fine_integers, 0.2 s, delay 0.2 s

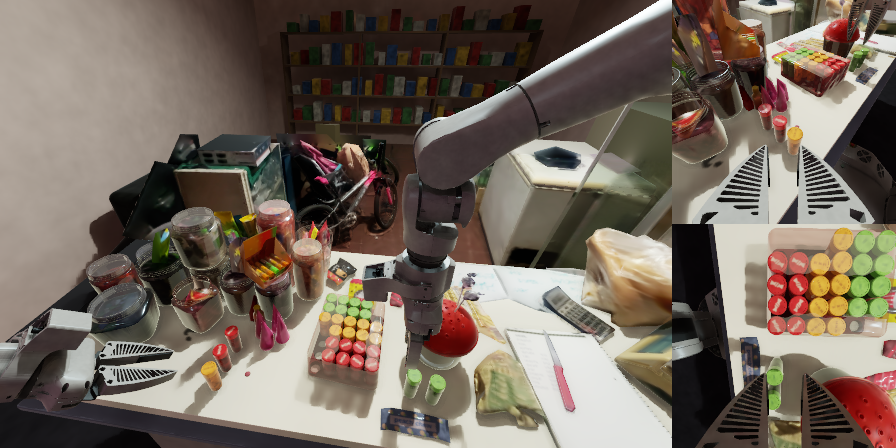R 366 -125 123, -2 -5 -100, 98 -21 -1, 45. L 344 352 118, 42 -60 -68, -82 -57 -1, 38. Base. Camera 52 24 627, 84 0 -54, -1 -100 0
36620,-12466,12330,24146,19605,-723,4528,34413,35157,11814,22846,-12075,10085,3849,0,0,0

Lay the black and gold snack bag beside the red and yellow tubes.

42271,-8681,13264,27056,17737,3090,6148,36152,37728,13846,23903,-12257,8850,4034,-3,1,-1
